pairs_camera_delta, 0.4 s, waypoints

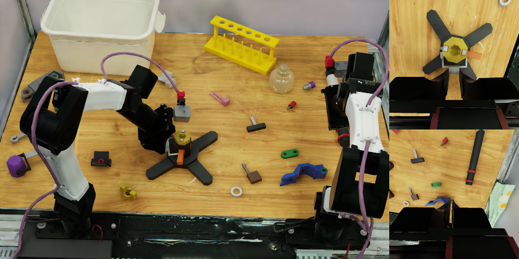R 351 -15 1376, -8 10 99, 99 -11 9, 0. L -86 42 1459, 60 48 64, 10 75 -65, 25. Camera 1199, 0 -64 -77

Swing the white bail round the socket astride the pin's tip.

R: position x=-1 y=+0 z=+0 rotation rx=+0.4 ry=+0.1 rz=-0.1 | L: position x=+8 y=-10 z=+5 rotation rx=+1.0 ry=+7.8 rz=+9.2 grip=-25
